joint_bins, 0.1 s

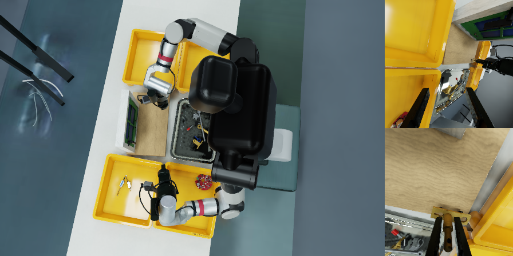R joints -99 -47 105 -90 -81 51 -38, 349 -130 76, 1 -1 -100, 34 -94 1, 16. L joints -11 23 29 -111 71 97 76, 269 247 144, 23 -67 -71, 24 -67 70, 63. Camera 127 276 1457, 3 -20 -98, -99 -14 0

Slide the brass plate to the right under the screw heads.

128 129 128 129 128 128 128 0 128 128 128 128 128 128 128 252
